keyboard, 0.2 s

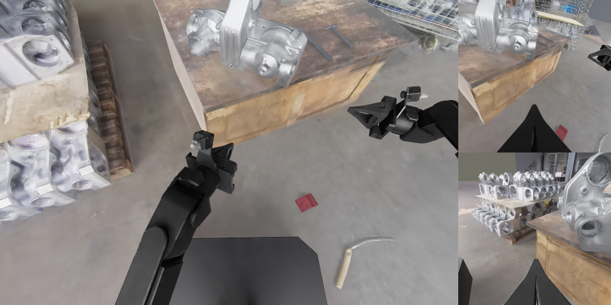R 343 444 373, -92 5 38, 38 0 92, 0. L 1 397 226, 48 26 84, 88 -17 -45, 0. Base. Camera 595, 0 88 48, 100 0 0

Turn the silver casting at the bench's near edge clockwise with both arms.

B 10 1 0.0
